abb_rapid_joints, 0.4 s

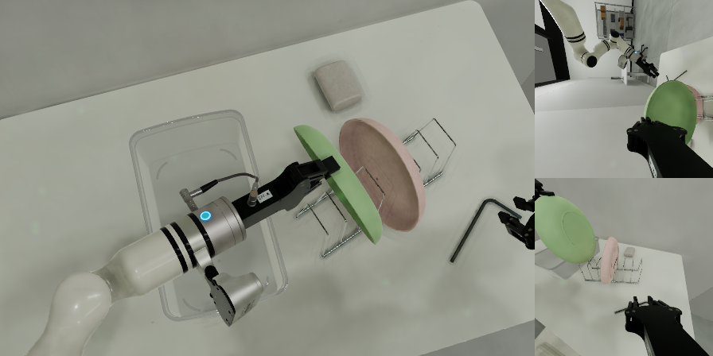R joints 48 65 -81 92 -70 -92 9, 256 -418 127, 64 26 -72, 38 -93 0, 29. L joints -33 -111 -67 -83 -106 39 -17, 357 -138 304, 21 -97 -14, -3 14 -99, 4. Camera 116 27 1022, 33 -12 -94, -33 -94 0
T_ROB_R: MoveAbsJ [48.4,65.0,-80.5,92.3,-69.9,-91.8,9.0], vmax, fine, tool0;
T_ROB_R: g_MoveTo 28.6;
T_ROB_L: MoveAbsJ [-33.3,-110.8,-67.1,-82.8,-106.4,39.1,-17.0], vmax, fine, tool0;
T_ROB_L: g_MoveTo 4.1;

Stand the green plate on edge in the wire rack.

T_ROB_R: g_MoveTo 29.7;
T_ROB_L: MoveAbsJ [-32.4,-115.4,-68.2,-74.8,-108.7,42.1,-6.8], vmax, fine, tool0;
T_ROB_L: g_MoveTo 0.0;
